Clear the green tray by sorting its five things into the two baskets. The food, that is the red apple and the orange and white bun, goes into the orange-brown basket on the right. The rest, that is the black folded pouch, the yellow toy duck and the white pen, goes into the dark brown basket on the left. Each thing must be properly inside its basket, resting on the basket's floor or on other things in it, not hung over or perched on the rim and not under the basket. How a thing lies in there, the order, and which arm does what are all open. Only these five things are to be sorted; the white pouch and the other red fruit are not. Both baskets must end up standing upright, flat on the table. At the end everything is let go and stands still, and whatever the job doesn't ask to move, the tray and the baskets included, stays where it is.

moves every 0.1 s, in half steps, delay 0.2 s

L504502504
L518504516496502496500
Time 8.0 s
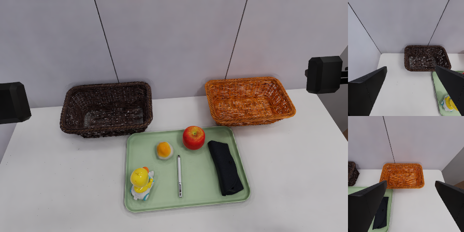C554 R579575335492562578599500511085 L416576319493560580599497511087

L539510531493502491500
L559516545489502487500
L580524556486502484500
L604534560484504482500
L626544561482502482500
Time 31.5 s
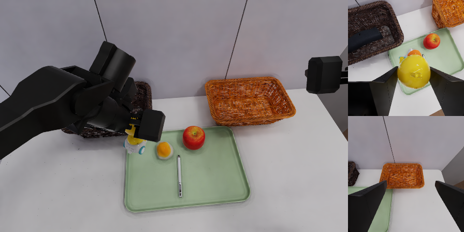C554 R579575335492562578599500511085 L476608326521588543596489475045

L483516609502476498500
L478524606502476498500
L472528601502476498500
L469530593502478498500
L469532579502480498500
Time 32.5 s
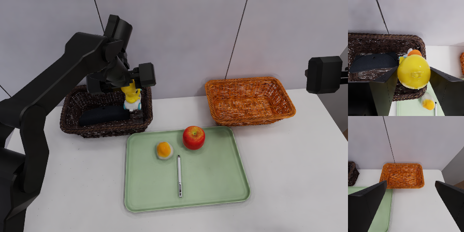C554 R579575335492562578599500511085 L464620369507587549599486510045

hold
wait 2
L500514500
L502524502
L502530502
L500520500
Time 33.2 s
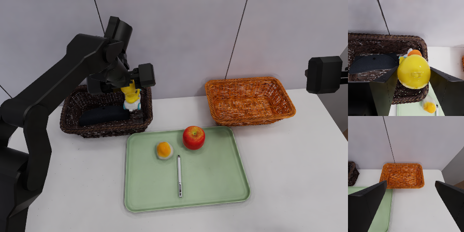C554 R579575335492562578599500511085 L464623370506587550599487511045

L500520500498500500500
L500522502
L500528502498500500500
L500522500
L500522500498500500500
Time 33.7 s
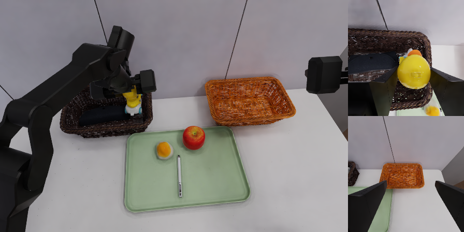C554 R579575335492562578599500511085 L464628370506587549599487511045

L500524500
L502530500498500502500
L500522500
L500520502
L500524502
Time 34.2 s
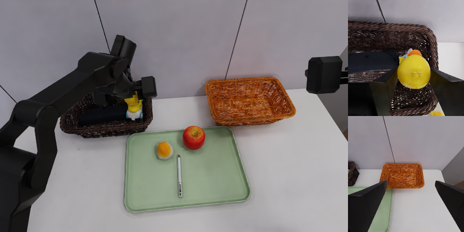C554 R579575335492562578599500511085 L464635370506588547599488511045

L502530502
L500520500
L500516500
L500516500
L500516500
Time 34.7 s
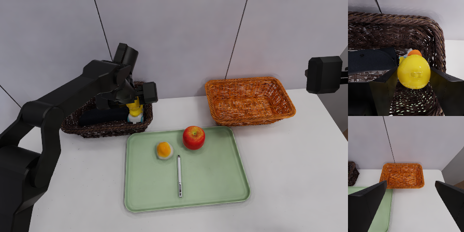C554 R579575335492562578599500511085 L464640370506588547599488511045

L500512502
L500508500498500500516
L500506498498500500516
L500506498498500500510
hold
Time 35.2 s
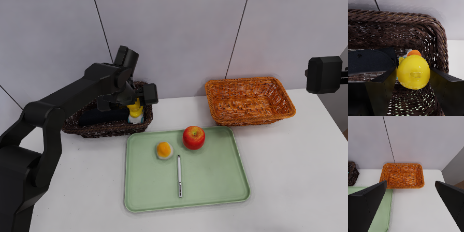C554 R579575335492562578599500511085 L464642370506588547599488511056

L500488498
L498476496
L498482498
L498480496
L499476494
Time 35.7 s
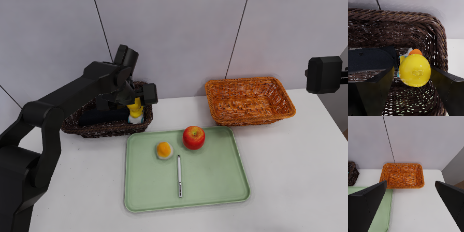C554 R579575335492562578599500511085 L464640369506588547599488511061

L499470494
L501470494
L501470494
L499470494
L501468494
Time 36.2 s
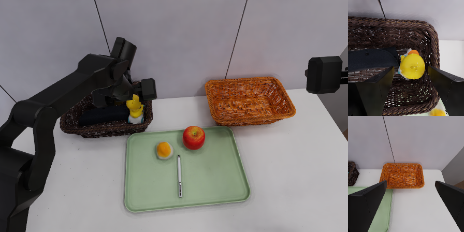C554 R579575335492562578599500511085 L464634368506588547599488511061

L500482496
L500480496
L498476496
L499468494
L501468494
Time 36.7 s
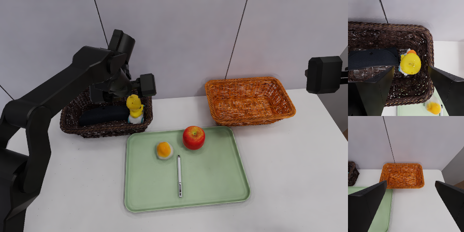C554 R579575335492562578599500511085 L464628367506588547599488511061

L501470494
L499470494
L499470494
L500480496
L500482496
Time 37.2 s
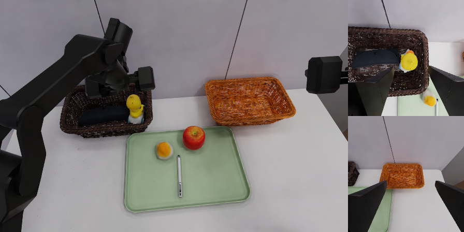C554 R579575335492562578599500511085 L464621365506588547599488511061

L499476494
L501476494
L500488498
hold
hold
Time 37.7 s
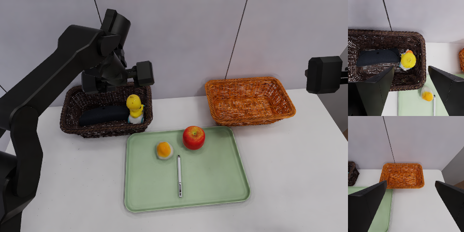C554 R579575335492562578599500511085 L464616364506588547599488511061

hold
L526516485494502499500
L588556440480506498500
L655602375462512498500
L682630316447514502500
L661626289447512510500
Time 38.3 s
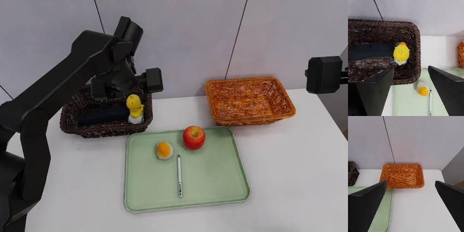C554 R579575335492562578599500511085 L474622357507592539599488509061

L617602304456508515500
L564564366472506513500
L521524444489502507500
L501504490
hold
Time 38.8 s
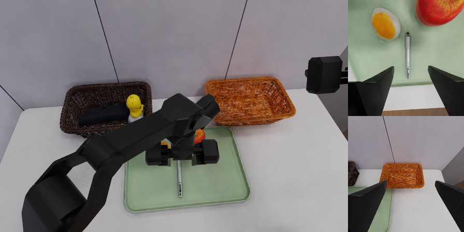C554 R579575335492562578599500511085 L505646315502600505600498504061

hold
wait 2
L500510498500500500494
L498524496500500500494
L496530498500500500488
L496524498500500500488
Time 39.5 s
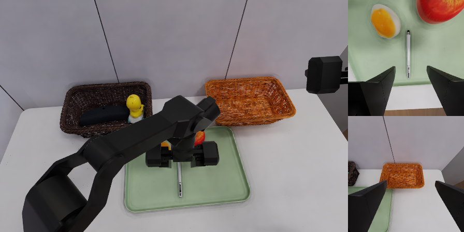C554 R579575335492562578599500511085 L505648314501600505600498504055

L498524498500500500488
L498528496500500500488
L498530498500500500494
L498524498500500500496
L498524498500500500495
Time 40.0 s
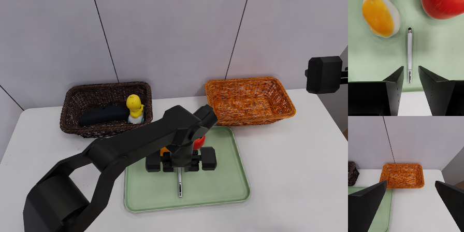C554 R579575335492562578599500511085 L504654314502600505600498504027

L498528498
L500530500
L500524500
L498520498
L498520498
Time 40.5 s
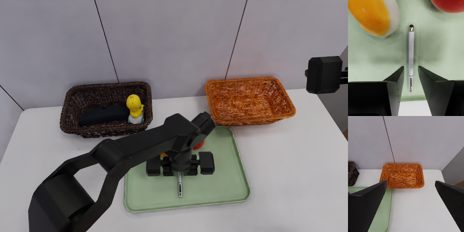C554 R579575335492562578599500511085 L504661313502600505600498504025

L500516500
L500510500
L500506500500500500494
L500504500500500502494
L500504500500500502489
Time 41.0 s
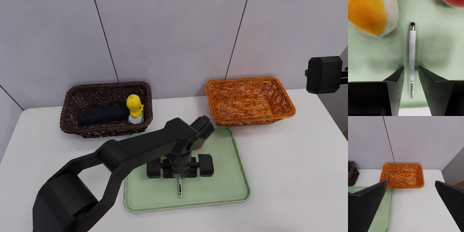C554 R579575335492562578599500511085 L504664313502600505600498504022

L498502498500500500491
L498502498498500500493
L498502498498500500495
L498490500500500500495
L498478498500500500495
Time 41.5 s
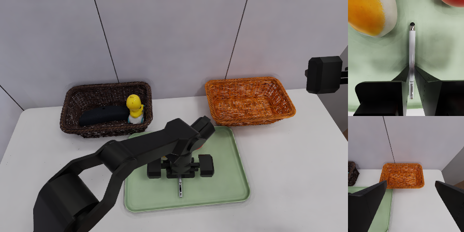C554 R579575335492562578599500511085 L504664313501600505600498504007

L500482500500500500504
L500480500
L498474498
L496468496
L496468498
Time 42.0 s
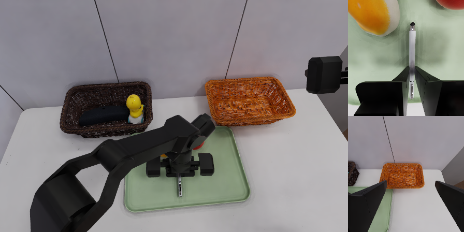C554 R579575335492562578599500511085 L504661313501600505600499504007

L498468498
L496468498
L496468496
L498476498
L496476496
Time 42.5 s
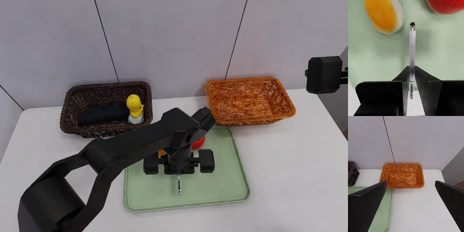C554 R579575335492562578599500511085 L503653312501600505600499504007

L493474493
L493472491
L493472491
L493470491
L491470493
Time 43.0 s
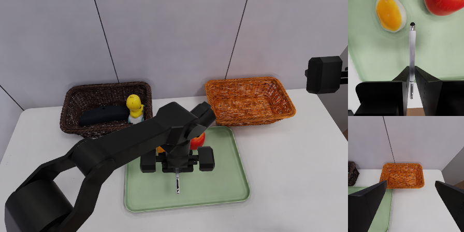C554 R579575335492562578599500511085 L502647311501600505600498504007

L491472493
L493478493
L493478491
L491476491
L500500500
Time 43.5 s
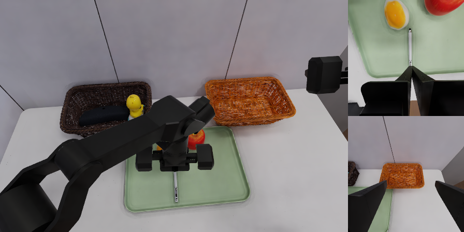C554 R579575335492562578599500511085 L500640309501600505600498504000

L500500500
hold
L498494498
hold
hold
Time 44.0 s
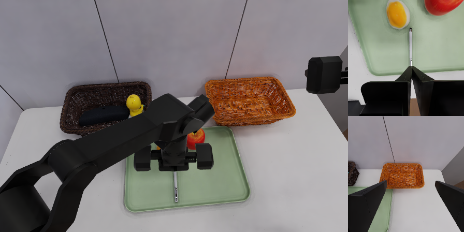C554 R579575335492562578599500511085 L499639308501600505600498504000

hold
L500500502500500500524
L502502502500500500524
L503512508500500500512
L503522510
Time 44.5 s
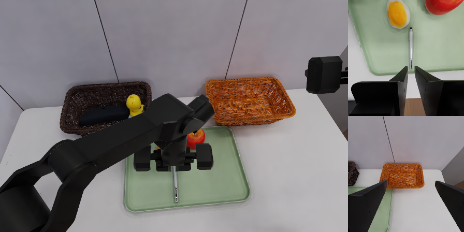C554 R579575335492562578599500511085 L499639308501600505600498504019

L503526512
L503526512
L503526510500498500500
L503528508
L501530506
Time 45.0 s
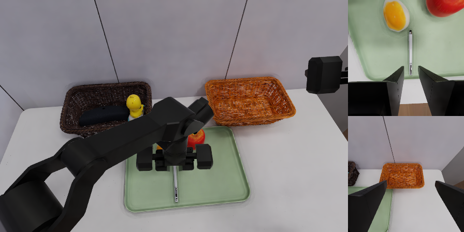C554 R579575335492562578599500511085 L500644311501600505600499505025

L502528504
L502528504
L502530504
L500532502500498500500
L500528502
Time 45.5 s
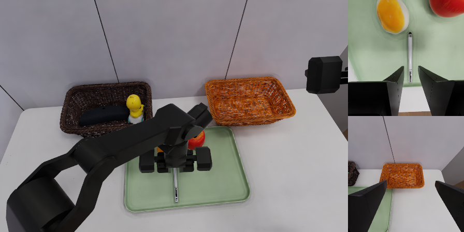C554 R579575335492562578599500511085 L501651312501600505600498505025

L500528502
L502530502
L500532502
L500530502
L498526500
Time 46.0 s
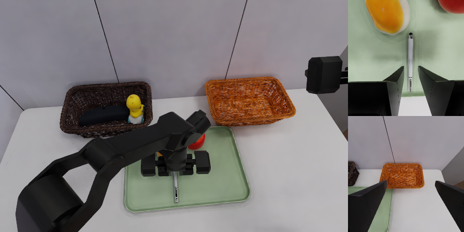C554 R579575335492562578599500511085 L501658313501600505600498506025

L500522500
L500516500
L500510500
L500506500500500500494
L500504500500500500494
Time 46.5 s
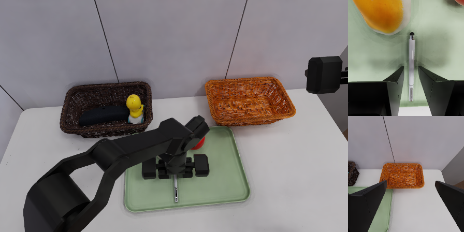C554 R579575335492562578599500511085 L501664313501600505600498506025

L500502500500500500489
L498502498500500500490
L498502498500500500493
L498502498500500500495
L500490500500500500495
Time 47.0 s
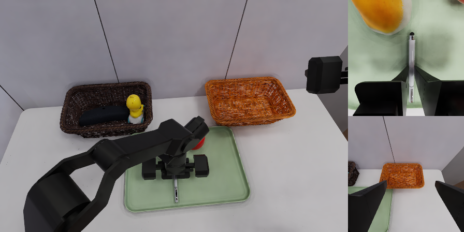C554 R579575335492562578599500511085 L501664313502600506600498506007

L500476500500500500495
L500482500500500500495
L502480498500500500504
L502474496
L502468496
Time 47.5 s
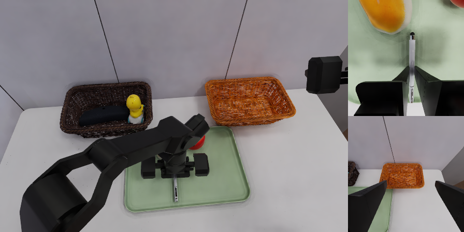C554 R579575335492562578599500511085 L500661312501600505600498506007

L500468496
L500468496
L500468496
L502468496
L500478496
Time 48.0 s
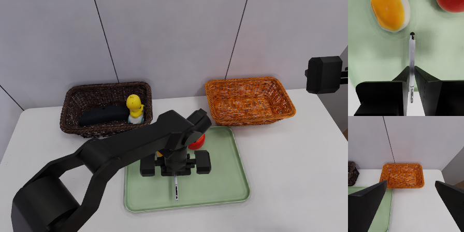C554 R579575335492562578599500511085 L501654311501600505600499506007

L501478494
L501474490
L501470490
L503470490
L503472490
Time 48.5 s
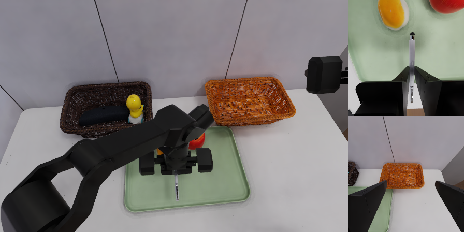C554 R579575335492562578599500511085 L501647309501600505600499506007

L501472488
L501470488
L501476494
L501480490
L501476488
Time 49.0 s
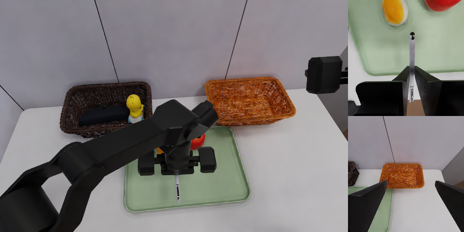C554 R579575335492562578599500511085 L501641307501600505600499506007

L501478488
L500488496
hold
hold
hold
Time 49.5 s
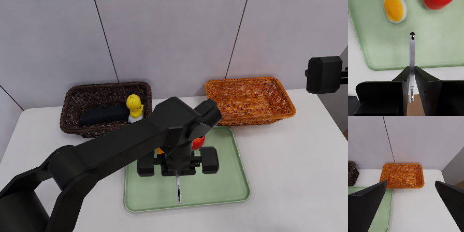C554 R579575335492562578599500511085 L502637305501600505600499506007

hold
L497498508500496498500
L486496531502482496500
L473492559505464495500
L456490585507446493500
L437488605509432491500
L417486621509422491500
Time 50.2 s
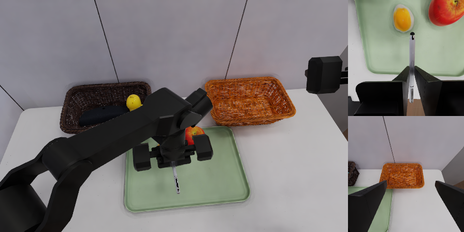C554 R579575335492562578599500511085 L498636313503600508597495523007

L398484629511416489500
L381482627512412487500
L367480620514410485500
L359482606512412487500
L361482591512418487500
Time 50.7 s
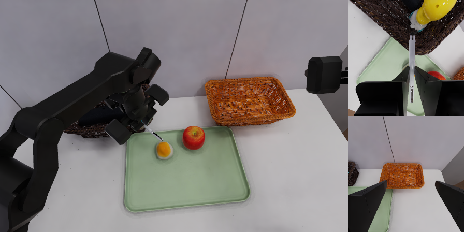C554 R579575335492562578599500511085 L472632343502598520558483579007

L367484573512426487500
L385488555511440489500
L411490538507456493500
L447494522504474496500
L481498508502488498500
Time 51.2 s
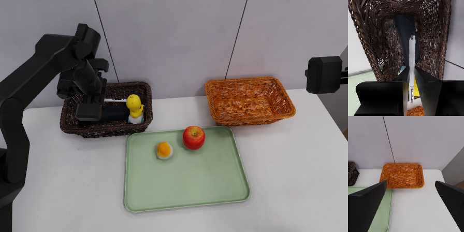C554 R579575335492562578599500511085 L439628362496596529498471596007

hold
hold
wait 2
L500512502
L500526504496500500500
L499530506
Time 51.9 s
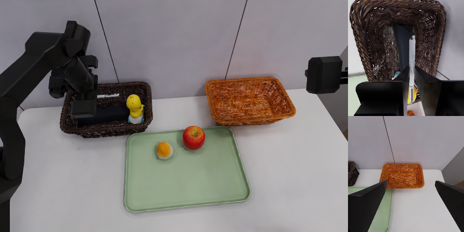C554 R579575335492562578599500511085 L435628363494595530490470595007

L502520504
L502522504498500500500
L501526506496500500500
L501530506
L500522504
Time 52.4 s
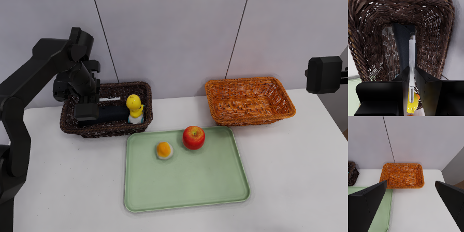C554 R579575335492562578599500511085 L435635365494596527490472595007

L500522504498500502500
L501526506
L501530506496500500500
L500522504
L502520504
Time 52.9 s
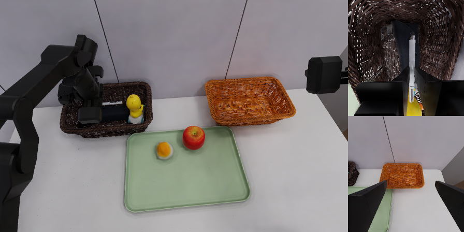C554 R579575335492562578599500511085 L435640366494596526490474596007

L502524504498500500500
L499530506496500502500
L502522504
L502516504
L502518504
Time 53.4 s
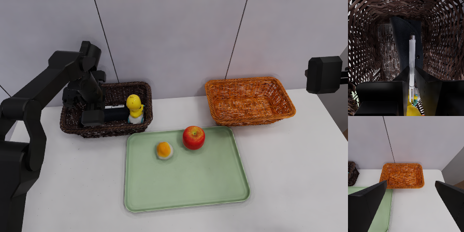C554 R579575335492562578599500511085 L435646367494597523490476597007

L500516504
L500512502
L500508500500500500516
L500504500500500500516
L500500500500500500511
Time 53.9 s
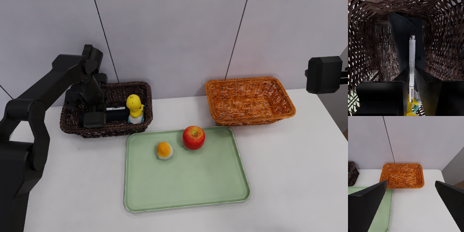C554 R579575335492562578599500511085 L435649367494597523490476597009

hold
L500488498
L501478494
L500482496
L500480496
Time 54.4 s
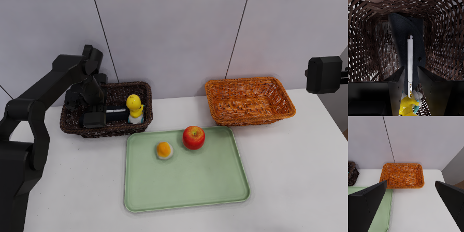C554 R579575335492562578599500511085 L435649367494597523490477597023

L500476496502500498500
L501470494504500498500
L501470494
L501472494504500500500
L500478496
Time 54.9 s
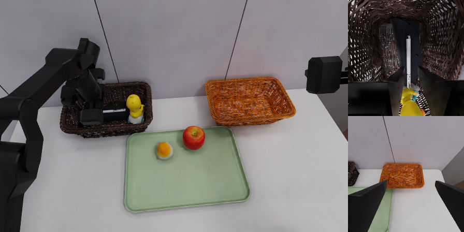C554 R579575335492562578599500511085 L435642366494597525490475596023

L501480494502500500540
L501476494502500498540
L501470494504500498540
L501470494504500500527
L501470492504500500514
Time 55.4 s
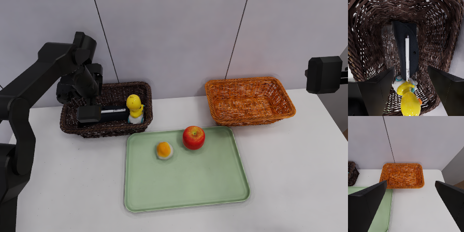C554 R579575335492562578599500511085 L435636365494596527490472596065

L501478494
L501478494
L500474496
L500478496
L500486498
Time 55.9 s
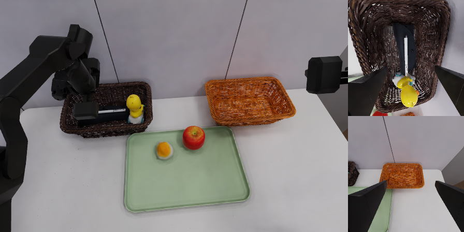C554 R579575335492562578599500511085 L435630363494595529490470595085

hold
hold
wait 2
R496502504498498500500
R485506510496494498500
R468510518493486493500
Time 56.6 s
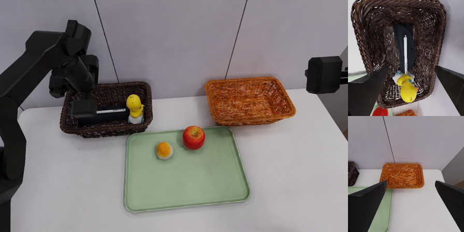C554 R579575335492562578599500511085 L435627363494595530490470595085

R452518529487478488500
R435526537484472486500
R419538541482466484500
R403548539480460482500
R389560535478454479500
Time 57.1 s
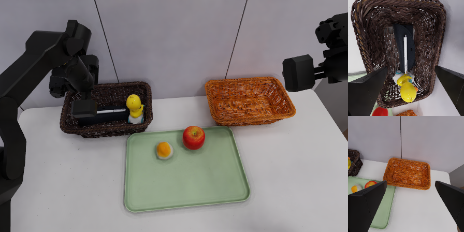C554 R568580341485571569596494528085 L435627363494595530490470595085

R380568530478452477500
R371580521478450477500
R364590510479448475500
R364600496477446475500
R365604480478446477500
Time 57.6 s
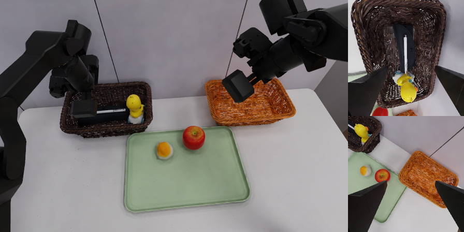C554 R539597348476586545574487566085 L435627363494595530490470595085

R373608467480446478500
R384606458482450480500
R397602452484454480500
R411594447486458482500
R428584447488462484500
